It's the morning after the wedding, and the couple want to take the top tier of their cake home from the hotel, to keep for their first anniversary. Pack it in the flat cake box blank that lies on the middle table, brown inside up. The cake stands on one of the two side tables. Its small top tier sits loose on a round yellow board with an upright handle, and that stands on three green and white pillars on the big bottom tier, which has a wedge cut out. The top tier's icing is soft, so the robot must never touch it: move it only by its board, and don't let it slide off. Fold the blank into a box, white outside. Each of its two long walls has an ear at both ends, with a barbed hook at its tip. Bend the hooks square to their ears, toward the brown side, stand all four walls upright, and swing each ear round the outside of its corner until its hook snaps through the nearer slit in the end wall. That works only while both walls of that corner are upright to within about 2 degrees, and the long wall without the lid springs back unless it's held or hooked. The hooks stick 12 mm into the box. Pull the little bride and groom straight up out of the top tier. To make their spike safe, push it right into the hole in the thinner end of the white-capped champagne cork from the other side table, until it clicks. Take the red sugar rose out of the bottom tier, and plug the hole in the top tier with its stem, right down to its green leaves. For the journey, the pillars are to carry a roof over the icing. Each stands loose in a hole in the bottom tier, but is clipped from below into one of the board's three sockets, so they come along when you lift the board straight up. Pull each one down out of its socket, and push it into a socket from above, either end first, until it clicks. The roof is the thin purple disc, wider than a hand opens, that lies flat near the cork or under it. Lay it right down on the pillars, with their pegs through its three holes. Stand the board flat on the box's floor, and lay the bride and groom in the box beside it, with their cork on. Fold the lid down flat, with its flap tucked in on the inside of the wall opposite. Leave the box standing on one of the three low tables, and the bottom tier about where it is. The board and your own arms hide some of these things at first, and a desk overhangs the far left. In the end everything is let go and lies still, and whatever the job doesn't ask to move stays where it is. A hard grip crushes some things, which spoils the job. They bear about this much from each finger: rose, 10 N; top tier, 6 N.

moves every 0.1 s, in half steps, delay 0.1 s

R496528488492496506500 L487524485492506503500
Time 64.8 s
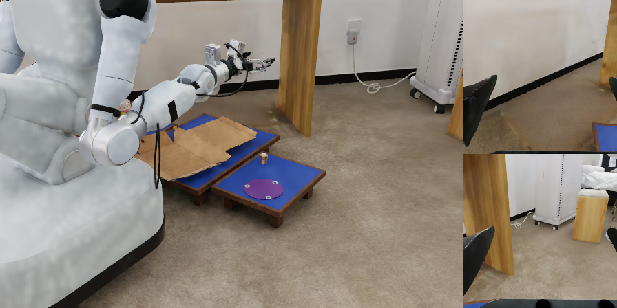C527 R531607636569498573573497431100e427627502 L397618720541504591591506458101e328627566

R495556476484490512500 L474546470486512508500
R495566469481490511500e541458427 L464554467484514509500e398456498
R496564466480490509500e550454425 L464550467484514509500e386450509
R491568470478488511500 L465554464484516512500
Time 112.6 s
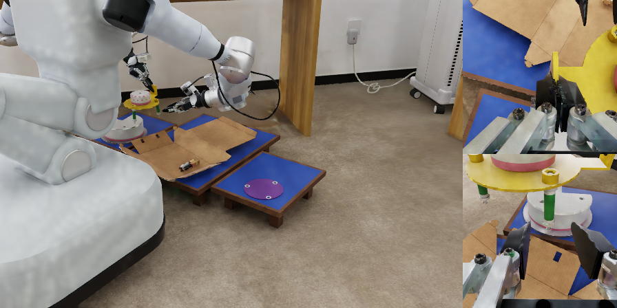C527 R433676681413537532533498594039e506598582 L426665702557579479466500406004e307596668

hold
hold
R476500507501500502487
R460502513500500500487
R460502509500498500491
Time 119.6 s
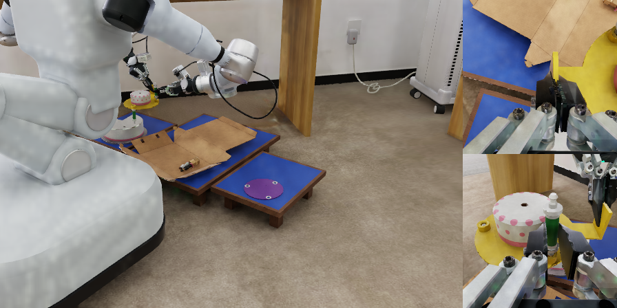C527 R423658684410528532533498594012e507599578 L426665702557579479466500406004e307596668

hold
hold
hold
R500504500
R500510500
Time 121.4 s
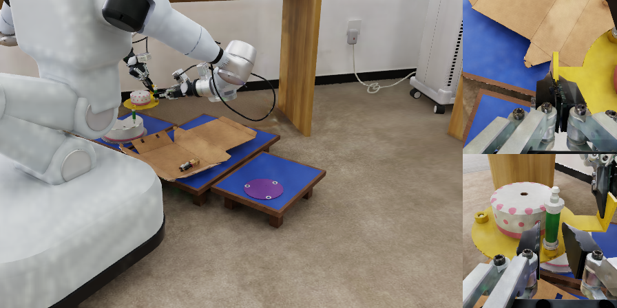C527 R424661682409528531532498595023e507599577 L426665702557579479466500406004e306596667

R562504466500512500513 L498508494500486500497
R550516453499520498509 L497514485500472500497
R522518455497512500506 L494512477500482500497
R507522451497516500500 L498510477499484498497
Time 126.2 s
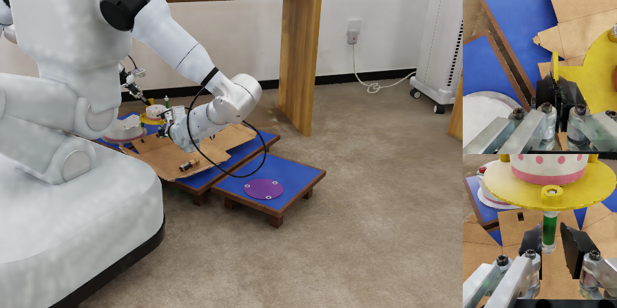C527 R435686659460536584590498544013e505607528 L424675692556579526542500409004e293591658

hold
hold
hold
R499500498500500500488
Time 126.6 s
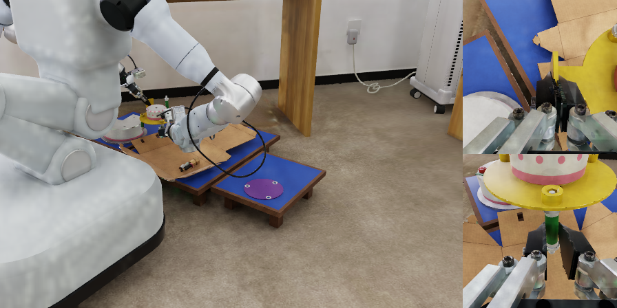C527 R435686659460536584590498544013e505607528 L424675692556579526542500409004e293591658

R499502498500500500488
R499502498500500500490
R500502500500500500490
R500500500500500500490
R500508500
R500516500
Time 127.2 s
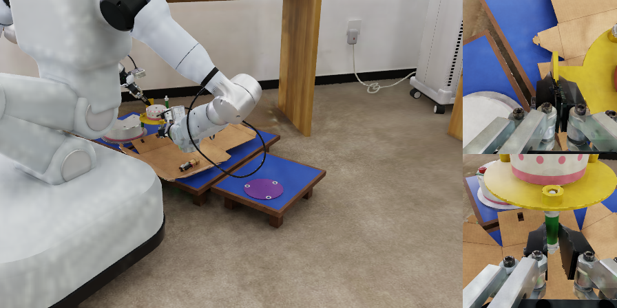C527 R435686659460536584590498543012e505608528 L424675692556579526542500409004e293591658

R499520498
R500522497
R499518498
R499516498
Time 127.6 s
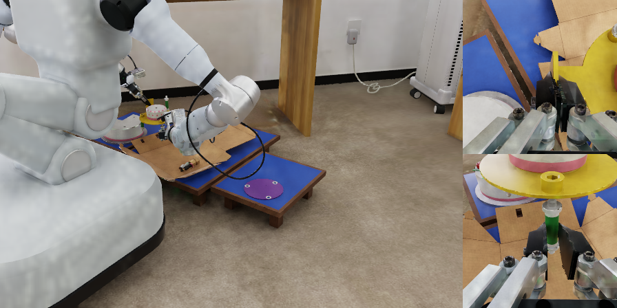C527 R435690659461536584590498543012e504609529 L423676692556579526542500409004e293591658

R496514498
R496508498
R496502498
hold
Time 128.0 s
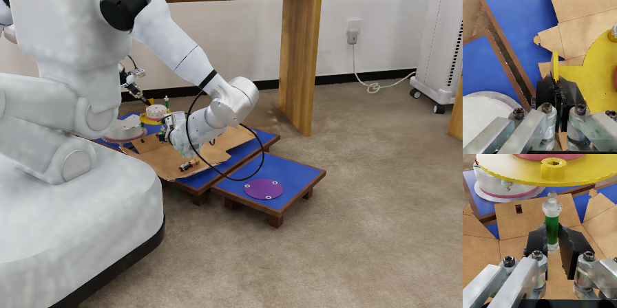C527 R435691659460536584590498543012e504608528 L424675692556579526542500409004e293591658

hold
R509500474
R521500451
R520466456501500502490
R509428479505500504490
R500398497511500505490
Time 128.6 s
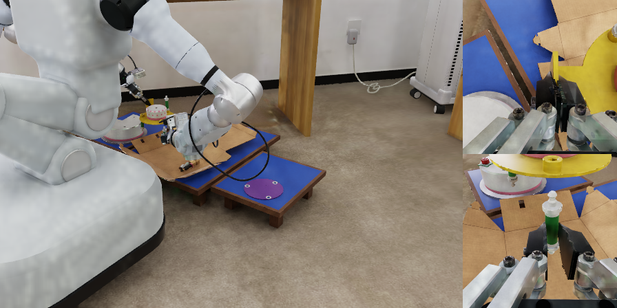C527 R437685651459534585590499544012e507603523 L424675692556579526542500409004e293591658

R505392504511500502490
R500410514508500501490
R496426522507500503490e501490484
R493460525e494506495
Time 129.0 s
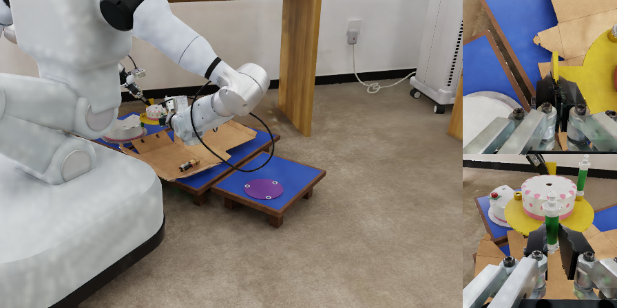C527 R437667653458529586590498544012e509598520 L424675692556579526542500409004e293591658

R495486521
R493500517
R495500518
R498498518
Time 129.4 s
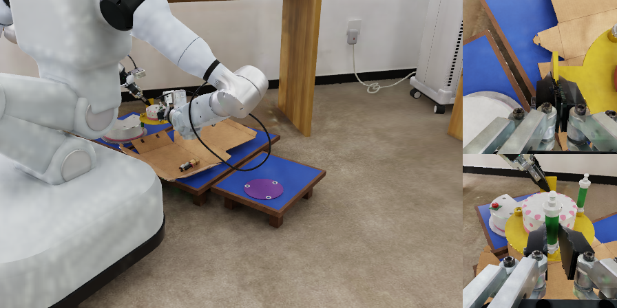C527 R435666656458528586590498544012e508600520 L424675692556579526542500409004e293591658

R499498520
R500498517
R502498513
R505498507
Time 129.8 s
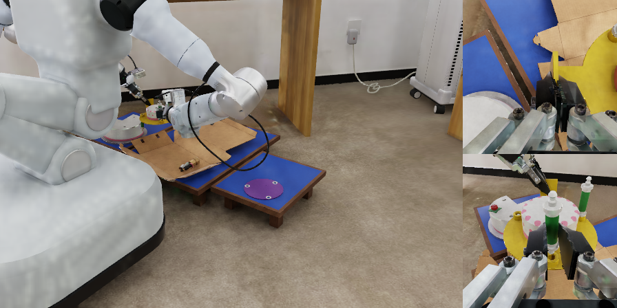C527 R434666659458528586590498544012e508601522 L424675692556579526542500409004e293591658

R506500505
R505498504
R505498504
R502498503
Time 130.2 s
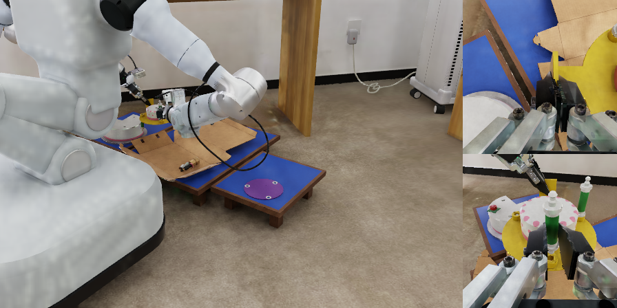C527 R434666659458528587590498544012e508602522 L424675692556579526542500409004e293591658

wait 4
R500504500
R498508501
R500512500
R499512498
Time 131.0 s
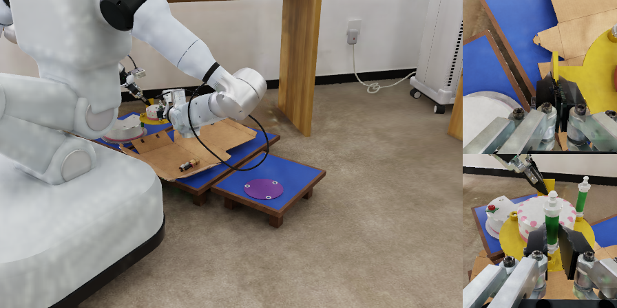C527 R434666660459528587590498544012e508602522 L424675692556579526542500409004e293591658

R498512497
R495510496
R494512495
R494516495
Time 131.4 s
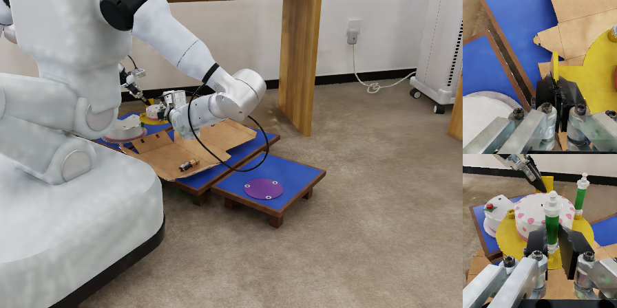C527 R435668660459528587590497543012e507603523 L424675692556579526542500409004e293591658

R495514493
R497510495
R497510492
R497508492
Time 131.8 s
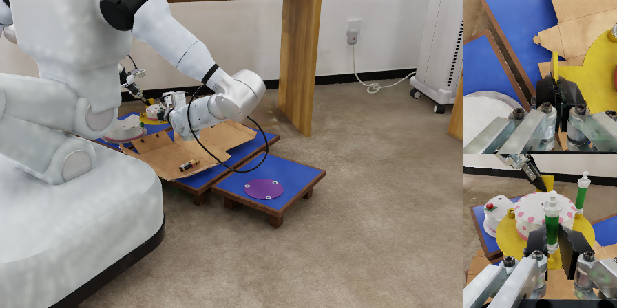C527 R434668660459527587590497543012e507603523 L423676692556579526542500409004e293591658

R497508492
R497508492
R498508494
R498508494
R499506496
R500504497
hold
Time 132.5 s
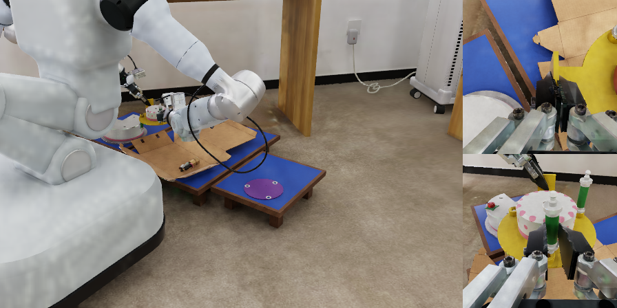C527 R434669659458527587590498544012e507603523 L423676692556579526542500409004e293591658

hold
R500490500
R500478500
R502478503
R503480508
R501484509
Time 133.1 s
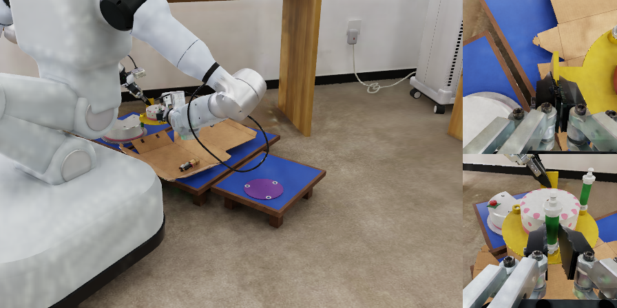C527 R434668658458529586590498544012e508602522 L424675692556579526542500409004e293591658

R500484510
R501486509
R501486509
R501488509
R499492506
R500494503
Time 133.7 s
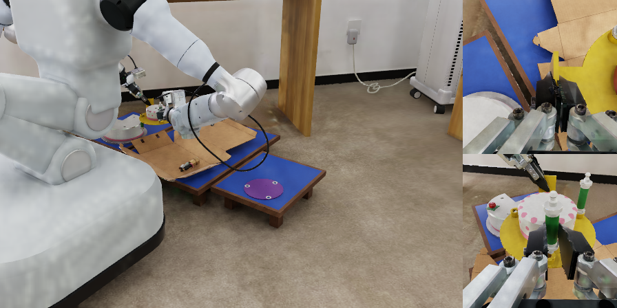C527 R434667659459528587590498544012e508602522 L424675692556579526542500409004e293591658

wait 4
R500502500
R499504498
R498506497
R496506498
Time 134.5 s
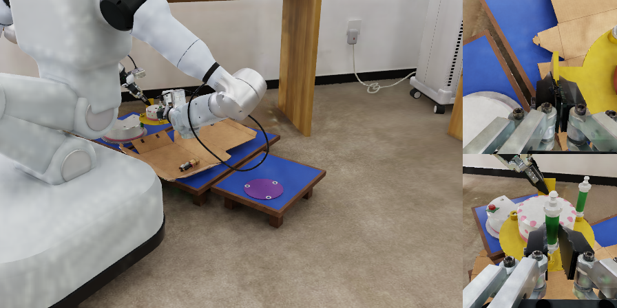C527 R434666659459528587590497544011e508602522 L424675692556579526542500409004e293591658

R496508498
R495510496
R497512495
R497512495
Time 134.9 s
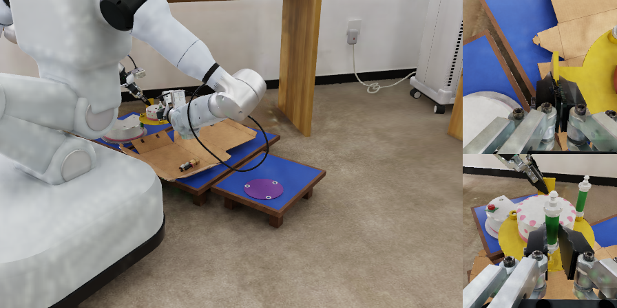C527 R434667660459527587590497544011e507602523 L424675692556579526542500409004e293591658

R497514495
R495516496
R495514496
R494508495
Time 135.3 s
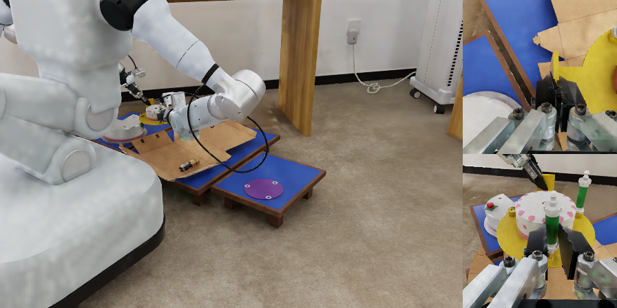C527 R434668660459527587590497543011e507603523 L423676692556579526542500409004e293591658

R495508493
R495508493
R495508493
R495508493
R497506495
R498506497
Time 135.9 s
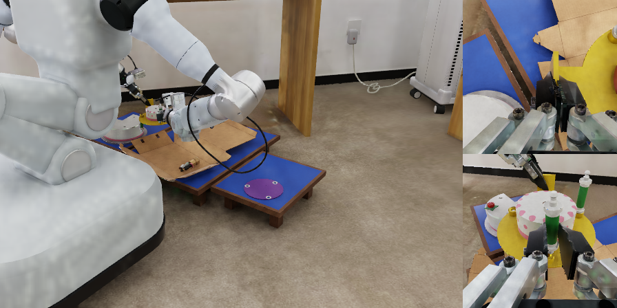C527 R434669659459527587590498544011e507603523 L423676692556579526542500409004e293591658

R498504497
R499504498
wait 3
R500490497
R502478499
R501476502
R502482506
R506486508 L497502502
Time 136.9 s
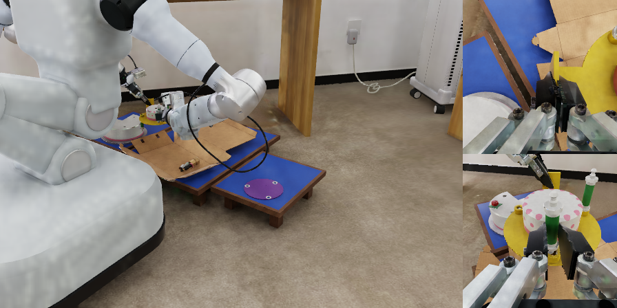C527 R433668658458529586590498544011e507602522 L424675692556579526542500409004e293591658

R506488508
R506488508
R506486508
R506488508
R503492505
R502496503
